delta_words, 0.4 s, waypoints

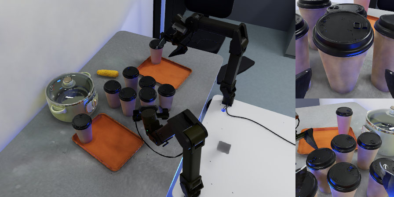R 84 824 1130, -70 35 -63, -67 0 74, 87. L 13 995 902, -4 25 97, 100 -2 5, 88. Camera 1111, 0 72 70, 100 0 0

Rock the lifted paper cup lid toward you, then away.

R open 1 L left 3 down 15 near 1 tipaway 2 ccw 5 open 1
